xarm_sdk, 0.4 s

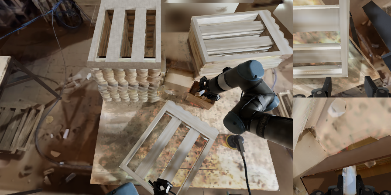R 574 -55 67, 18 27 -95, -75 -59 -30, 21. L 126 217 159, 28 41 -87, -82 57 0, 53. Camera 193 206 832, 41 3 -91, 3 -100 -2
right.set_servo_cartesian([574.2, -54.5, 66.6, -162.2, 5.4, -50.0])
right.set_gripper_position(205)
left.set_servo_cartesian([126.4, 217.3, 159.1, 179.9, 29.9, -125.0])
left.set_gripper_position(510)

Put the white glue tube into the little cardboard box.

right.set_servo_cartesian([576.2, -50.5, 53.1, -162.2, 5.3, -50.0])
right.set_gripper_position(3)
left.set_servo_cartesian([126.4, 217.4, 159.0, 179.9, 30.0, -125.0])
left.set_gripper_position(509)
